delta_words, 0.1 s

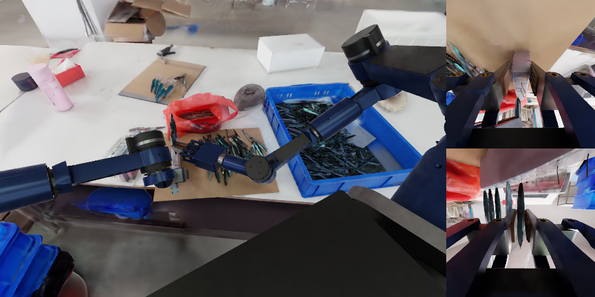R -162 557 507, -86 18 47, -48 1 -88, 11. L -165 630 433, -10 81 57, -98 0 -18, 24. Base. Head -27 48. Camera 683, 0 74 67, 100 0 0

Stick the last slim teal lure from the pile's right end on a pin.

R down 7 tipaway 0 close 11 L right 0 tipaway 0 close 5 B500500500 E500500
